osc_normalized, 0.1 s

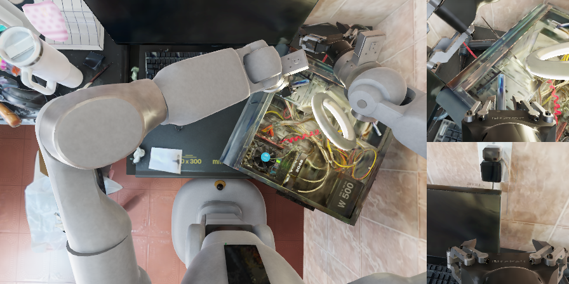R 657 -221 312, 80 12 -59, 16 -99 1, 102. L 518 -186 216, 14 -55 -83, -97 -25 1, 33. Camera 295 74 971, 5 -2 -100, 2 -100 2

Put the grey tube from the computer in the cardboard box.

[0.000, 0.000, 0.000, 0.000, 0.000, 0.000, -1.00, -0.001, -0.015, -0.017, -0.004, 0.001, 0.000, 0.32]
